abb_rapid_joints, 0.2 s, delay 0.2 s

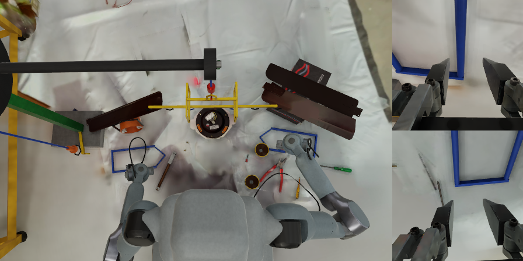R joints -67 37 4 99 -63 -39 -81, 294 -487 155, 1 -46 -89, 99 -14 9, 35. L joints 92 -64 -31 -95 86 23 64, 180 490 54, 6 48 -87, -98 -13 -13, 37. Camera 127 -7 1591, 19 7 -98, 1 -100 -6
T_ROB_R: MoveAbsJ [-66.9,37.2,4.1,99.3,-63.3,-38.8,-81.4], vmax, fine, tool0;
T_ROB_R: g_MoveTo 35.1;
T_ROB_L: MoveAbsJ [92.3,-63.9,-30.6,-95.1,86.5,23.5,63.7], vmax, fine, tool0;
T_ROB_L: g_MoveTo 36.8;

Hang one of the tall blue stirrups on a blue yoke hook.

T_ROB_R: MoveAbsJ [-66.8,44.3,4.0,90.2,-65.3,-36.1,-75.5], vmax, fine, tool0;
T_ROB_R: g_MoveTo 34.9;
T_ROB_L: g_MoveTo 36.4;
